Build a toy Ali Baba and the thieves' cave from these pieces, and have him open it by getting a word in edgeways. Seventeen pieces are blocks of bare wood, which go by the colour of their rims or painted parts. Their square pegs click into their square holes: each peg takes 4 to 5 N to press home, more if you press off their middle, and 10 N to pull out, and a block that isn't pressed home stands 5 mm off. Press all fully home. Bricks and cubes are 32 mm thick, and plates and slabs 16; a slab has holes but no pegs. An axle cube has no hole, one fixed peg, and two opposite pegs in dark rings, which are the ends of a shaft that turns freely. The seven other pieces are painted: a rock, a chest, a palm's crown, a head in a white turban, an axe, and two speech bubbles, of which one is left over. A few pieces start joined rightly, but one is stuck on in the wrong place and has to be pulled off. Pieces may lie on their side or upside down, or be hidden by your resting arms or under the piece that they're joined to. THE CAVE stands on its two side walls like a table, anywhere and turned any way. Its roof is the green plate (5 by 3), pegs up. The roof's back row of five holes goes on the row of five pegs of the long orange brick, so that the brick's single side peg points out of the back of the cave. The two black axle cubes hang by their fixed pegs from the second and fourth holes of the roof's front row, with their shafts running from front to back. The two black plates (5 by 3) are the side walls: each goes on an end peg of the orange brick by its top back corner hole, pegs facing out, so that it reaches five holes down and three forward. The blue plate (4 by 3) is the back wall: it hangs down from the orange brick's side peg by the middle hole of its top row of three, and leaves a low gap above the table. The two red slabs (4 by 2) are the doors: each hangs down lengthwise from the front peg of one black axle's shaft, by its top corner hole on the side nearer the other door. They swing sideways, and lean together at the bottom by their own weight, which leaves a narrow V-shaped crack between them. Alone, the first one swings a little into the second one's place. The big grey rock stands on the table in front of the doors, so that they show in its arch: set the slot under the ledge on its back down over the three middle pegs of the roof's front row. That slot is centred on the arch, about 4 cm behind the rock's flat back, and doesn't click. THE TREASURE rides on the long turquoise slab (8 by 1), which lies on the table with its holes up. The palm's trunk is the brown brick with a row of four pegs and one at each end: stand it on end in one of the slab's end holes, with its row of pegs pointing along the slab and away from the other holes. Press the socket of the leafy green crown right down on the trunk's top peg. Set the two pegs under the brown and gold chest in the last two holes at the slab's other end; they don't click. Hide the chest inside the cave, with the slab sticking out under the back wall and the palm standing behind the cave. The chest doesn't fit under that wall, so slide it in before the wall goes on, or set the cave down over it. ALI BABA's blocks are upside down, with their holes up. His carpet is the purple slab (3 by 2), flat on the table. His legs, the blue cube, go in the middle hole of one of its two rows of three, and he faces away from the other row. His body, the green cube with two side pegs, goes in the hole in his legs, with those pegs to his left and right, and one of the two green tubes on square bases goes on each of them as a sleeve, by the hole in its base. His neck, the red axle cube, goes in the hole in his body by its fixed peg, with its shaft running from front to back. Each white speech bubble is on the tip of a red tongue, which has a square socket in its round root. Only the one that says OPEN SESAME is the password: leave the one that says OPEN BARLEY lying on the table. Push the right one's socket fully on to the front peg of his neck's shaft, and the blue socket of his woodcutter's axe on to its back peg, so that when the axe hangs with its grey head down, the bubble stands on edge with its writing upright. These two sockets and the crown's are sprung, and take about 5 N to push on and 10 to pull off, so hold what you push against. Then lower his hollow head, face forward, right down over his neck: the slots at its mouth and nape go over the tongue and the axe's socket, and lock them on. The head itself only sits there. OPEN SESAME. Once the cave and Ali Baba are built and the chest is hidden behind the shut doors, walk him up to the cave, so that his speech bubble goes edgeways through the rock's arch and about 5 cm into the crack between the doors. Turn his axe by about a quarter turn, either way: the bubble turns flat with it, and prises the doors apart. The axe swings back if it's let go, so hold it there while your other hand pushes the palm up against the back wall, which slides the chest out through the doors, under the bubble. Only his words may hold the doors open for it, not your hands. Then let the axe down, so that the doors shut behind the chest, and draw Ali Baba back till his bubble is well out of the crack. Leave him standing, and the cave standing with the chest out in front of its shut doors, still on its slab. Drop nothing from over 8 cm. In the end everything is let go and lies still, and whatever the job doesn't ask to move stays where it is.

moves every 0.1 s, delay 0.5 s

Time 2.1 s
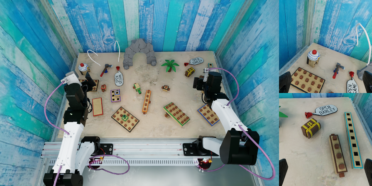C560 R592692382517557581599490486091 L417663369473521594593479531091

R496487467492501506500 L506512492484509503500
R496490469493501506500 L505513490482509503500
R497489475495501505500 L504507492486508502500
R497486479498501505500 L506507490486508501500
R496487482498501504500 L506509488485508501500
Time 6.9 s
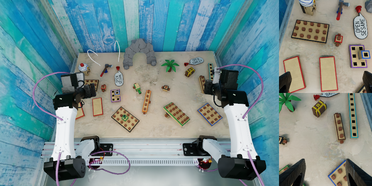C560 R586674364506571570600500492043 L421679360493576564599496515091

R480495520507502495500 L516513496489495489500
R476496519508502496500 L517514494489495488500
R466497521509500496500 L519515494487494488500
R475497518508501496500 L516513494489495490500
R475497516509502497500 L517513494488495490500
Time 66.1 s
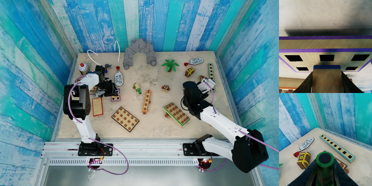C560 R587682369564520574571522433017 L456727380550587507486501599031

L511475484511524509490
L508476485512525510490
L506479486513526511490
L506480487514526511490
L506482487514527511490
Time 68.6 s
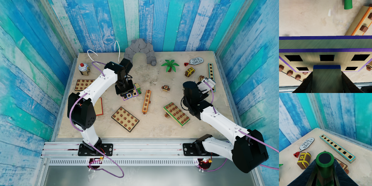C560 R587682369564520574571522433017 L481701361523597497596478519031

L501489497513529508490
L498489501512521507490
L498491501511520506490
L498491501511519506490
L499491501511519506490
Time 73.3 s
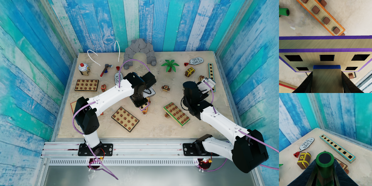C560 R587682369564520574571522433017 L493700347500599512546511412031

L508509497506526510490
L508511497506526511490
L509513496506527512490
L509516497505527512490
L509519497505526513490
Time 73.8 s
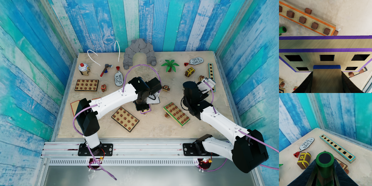C560 R587682369564520574571522433017 L497699343497598519513519403031

L509521497505526513490
L509522496505526514490
L509523496505526514490
L510524496505526514490
L509525496506526514490
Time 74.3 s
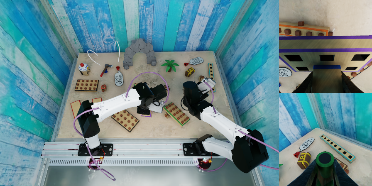C560 R587682369564520574571522433017 L500699340495597525482523405031

L509525495506526514490
L509526495506526514490
L509527496506526514490
L509529496506526515490
L509530495506525515490
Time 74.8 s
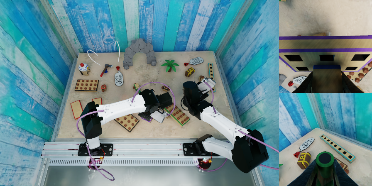C560 R587682369564520574571522433017 L504702335493595531449523417031

L508530495506524515490
L507531495505523515490
L505530497505520514490
L503529498505516512490
L500525500505512510490
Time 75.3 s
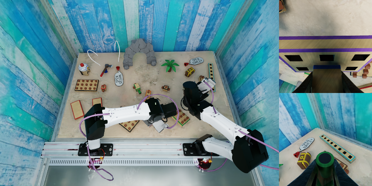C560 R587682369564520574571522433017 L509708331492592538420517442031

L499523501504510509490
L498522501504508508490
L498523501504508508490
L497522501503506507490
L497522501503506507490
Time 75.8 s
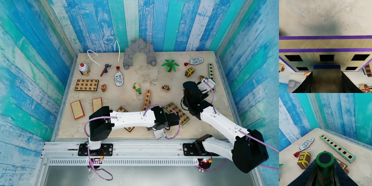C560 R587682369564520574571522433017 L512714327491590543407508463031

L496522501503505507490
L496521501503504507490
L495519502503503506490
L495517503503502505490
L494515503503501505490
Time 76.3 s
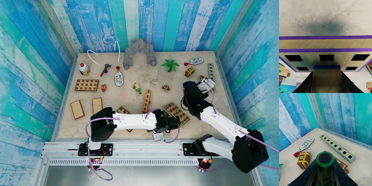C560 R587682369564520574571522433017 L513717326491589545405505470031

L494515503503501505490
L494514503503501505490
L494514503503501505490
L494515503503501505490
L494515503503501505490
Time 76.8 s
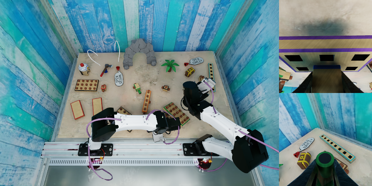C560 R587682369564520574571522433017 L513718326491589545404504474031

L494515503503501505490
L494515502503501505490
L494515502503501505490
L495513502502501504490
L497509502502501503490
L497509502502500503490
L496508502502500503490
L496508502502500503490
L496508502502500503490
L496508502502500503490
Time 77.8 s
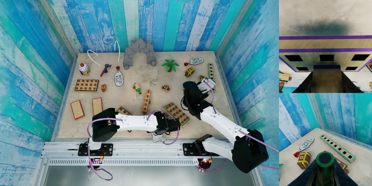C560 R587682369564520574571522433017 L513720326490588546403502474031

L496508502501500503490
L496508501
L498506501
L499504501
L499503501
L498503501
L499503501
L499508500
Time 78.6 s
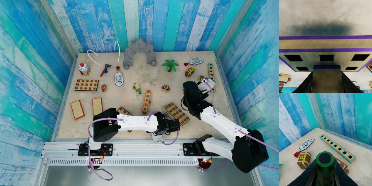C560 R587682369564520574571522433017 L512721326488587547403501474031

L499512500
L499513500
L499513499
L500511499
L501512499
L500510500
L500511500
L499511500
L499510500
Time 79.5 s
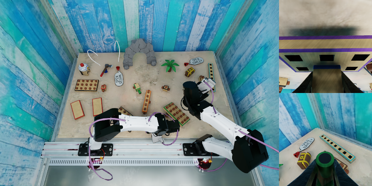C560 R587682369564520574571522433017 L512724326488587547403500475031

L499508500
L500505500
L500503500
L499503500
L499503500
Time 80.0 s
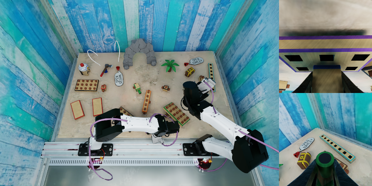C560 R587682369564520574571522433017 L512727326488587547403500475031

L499503500
L499503500
L499503500
L499503500
L499502500
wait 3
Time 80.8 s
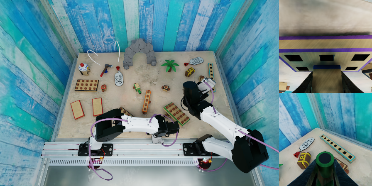C560 R587682369564520574571522433017 L512728326488587547403500475031

L499502500
L499503500
L500504500
L501504501
L501504501
L500506500
L500505500
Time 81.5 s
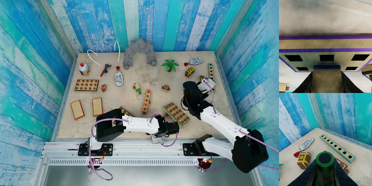C560 R587682369564520574571522433017 L512729326487587547403500475031

L500505500
L500500500500500500490
hold
hold
hold
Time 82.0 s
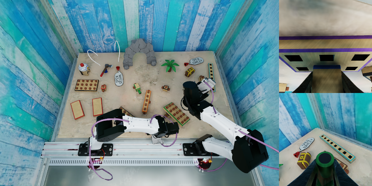C560 R587682369564520574571522433017 L512730326488587548403500475031

L500500500500500500525
L500500500500500500525
L500500500500500500522
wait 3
R509499499499503499490 L501492494
R517498498497506497490 L502483489
R524498497496507496490 L503472484
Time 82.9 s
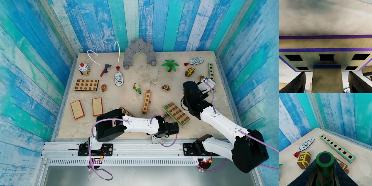C560 R587682369564520574571522433017 L512730326488587549403500475054

R524497497495507495490 L504463483
R520496497495506496490 L503461490499495497500
R515496497496504497490 L499464497499491496500
R508495499497502498490 L496466506499486493500
R503494500 L497464511499482490500
R500494501 L498463514499478487500
R499493502 L497462518499475485500
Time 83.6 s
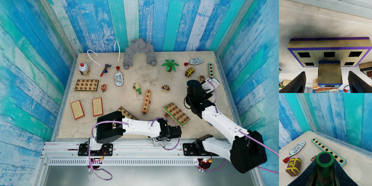C560 R595682368572520567564517426017 L515724321489586549403502476054

R499493502 L496462518498474484500
R499493502 L495463517498473483500
R499493502 L495464516497473482500
R499493502 L495464515497473482500
R499493502 L495465514497473482500
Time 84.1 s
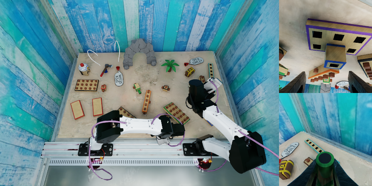C560 R597683367573521565563514424017 L516717324488586549410511459054

R499493502 L495465514497473481500
R499495501 L494468514497472481500
R500498501 L493469515497472482500
L493469515497472481500
L493470515497472481500
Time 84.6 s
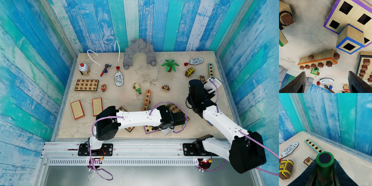C560 R597682368573521565563514424017 L516711331488587547427524436054

L493474514497472482500
L493474514498472482500
L494475514498472482500
L493478515498472482500
L493480516497472482500
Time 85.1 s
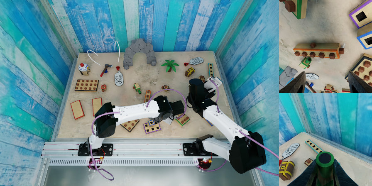C560 R597681368573521565563514424017 L515705339488589544460536416054

L494482516497472483500
L494483516498472483500
L495485515498472483500
L495490515497472484500
L495491517497471484500
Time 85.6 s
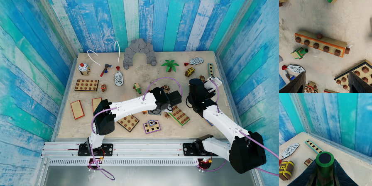C560 R597681368573521565563514424017 L513701347488590542495542409054

L496493518497471485500
L495497518497471485500
L495499517497472486500
L495499517497472485500
L496499519498471485500
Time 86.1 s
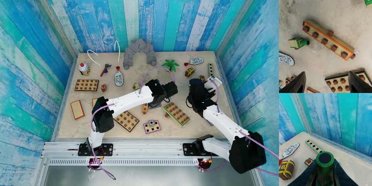C560 R597681368573521565563514424017 L510698354490591540532541414054

L497499520499471484500
L498500521499471484500
L498500521499471484500
L499502523500471484500
L499503523500471484500
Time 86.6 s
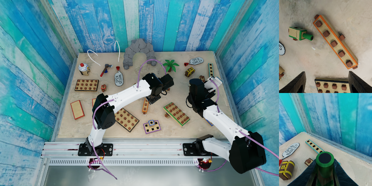C560 R597681368573521565563514424017 L507700361488592536560536429054

L499504524501471484500
L500504525502470483500
L500505526502470483500
L500506527502470483500
L499509527502471484500
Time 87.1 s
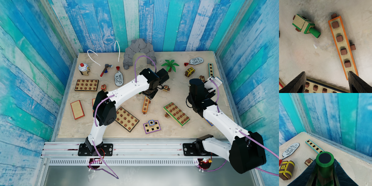C560 R597681368573521565563514424017 L501704368485594531586528457054

L499510527502471484500
L499510526502472484500
L499510523502474485500
L501506518502481488500
L501507515501483489500
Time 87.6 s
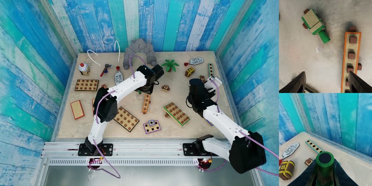C560 R597681368573521565563514424017 L497709376484595527598519490054

L501508512500485490500
L500509512500486491500
L498509511499488492500
L498509509499489493500
L498510508499490493500
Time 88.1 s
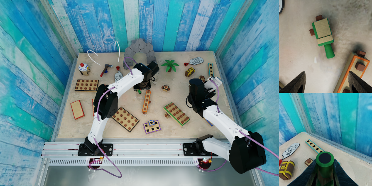C560 R597681368573521565563514424017 L495714382486596526598510518054

L498510508499491494500
L499510508499491494500
L500507507499493494500
L501504506499495494500
L501502505499497495500
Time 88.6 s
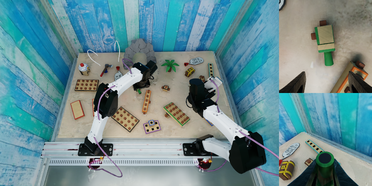C560 R597681368573521565563514424017 L493716385487596525595505530054

L501502504499498495500
L501502504499498496500
L501502503499498496500
L501501504499498496500
L501501504499498496500
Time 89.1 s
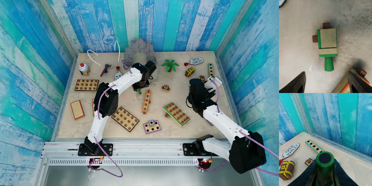C560 R597681368573521565563514424017 L492718386487596524593503537054

L501501504499498496500
L501501504499498496500
L501501504499498496500
L501501504499499496500
L502501503499499496500
L502500503500499497500
L503500501
L502500501
L502500501
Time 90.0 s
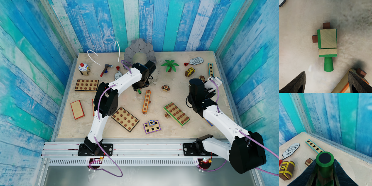C560 R597681368573521565563514424017 L492719386487596524593503538054

L502500501
L502500501
hold
L502500500
hold
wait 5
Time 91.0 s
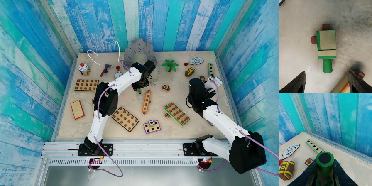C560 R597681368573521565563514424017 L492719387489597524592501539054

hold
hold
hold
L498508504499499500500
L497516507500498500500
L496523508
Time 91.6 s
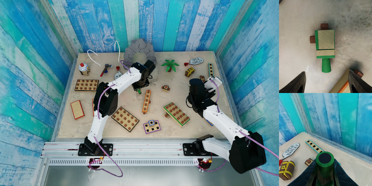C560 R597681368573521565563514424017 L493719387490597524592500539054

L497526508499498500500
L500518507
L501514507
L501512505
L500511504
L500511503
L500511503
L500510503
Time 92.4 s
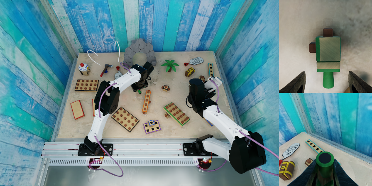C560 R597681368573521565563514424017 L491726389489597522591501541054

L500510503
L500510503
L499510502
L499510502
L500508501
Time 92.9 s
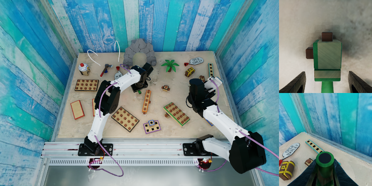C560 R597681368573521565563514424017 L491730390490597523591500542054

L500506501
L500504501
L500503500
L500503500
L500503500
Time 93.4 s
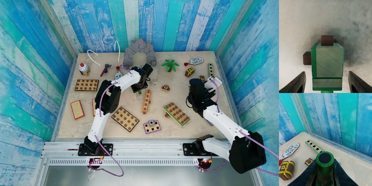C560 R597681368573521565563514424017 L491732391490597523591500542054

L500503500
L500503500
L500503500
L500503500
hold
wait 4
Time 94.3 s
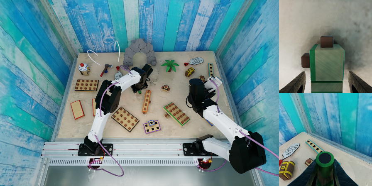C560 R597681368573521565563514424017 L491734391490597522591500542054

hold
hold
hold
hold
hold
hold
